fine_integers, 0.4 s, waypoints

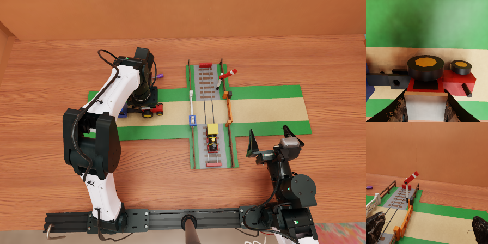R 245 -226 183, 99 9 -5, 9 -99 5, 96. L 394 163 59, 0 0 -100, 2 -100 0, 37. Camera 61 35 795, 34 -1 -94, -3 -100 0
24454,-22615,18256,-22469,-1544,-21485,9609,39447,16314,5937,31403,327,-60,3662

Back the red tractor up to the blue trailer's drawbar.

24454,-22614,18269,-22445,-1519,-21489,9607,39379,16382,5885,31388,348,7,5140
